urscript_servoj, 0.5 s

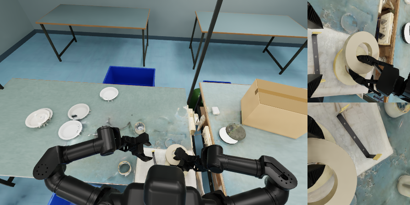R joints 43 -112 -47 -151 -106 40 -13, 281 -89 71, 24 52 -82, 91 -42 0, 45. L joints 55 108 80 -142 98 51 -16, 304 64 168, 11 -66 -74, -98 -17 1, 79. Camera -65 49 1087, 65 2 -76, 6 -100 3
servoj([0.7574, -1.9473, -0.8260, -2.6361, -1.8541, 0.7059, -0.2297]) # right
rq_move(133) # right
servoj([0.9660, 1.8918, 1.3880, -2.4735, 1.7034, 0.8958, -0.2822]) # left
rq_move(41) # left

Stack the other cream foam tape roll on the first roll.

servoj([0.7674, -1.9044, -0.8026, -2.7051, -1.8439, 0.7078, -0.2825]) # right
rq_move(178) # right
rq_move(39) # left
